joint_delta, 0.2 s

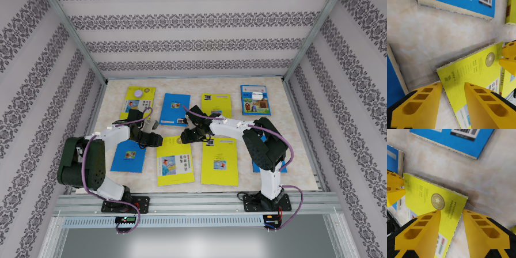R joints 42 115 76 -27 -18 27, 296 39 32, 7 49 -87, 35 -83 -44, 37. L joints -6 91 46 -31 28 -2, 280 189 33, 14 -48 -87, -20 -87 45, 38. Camera -102 2 848, 49 1 -87, -1 -100 -1

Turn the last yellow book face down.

R493434540497396465508 L513450576387653567508
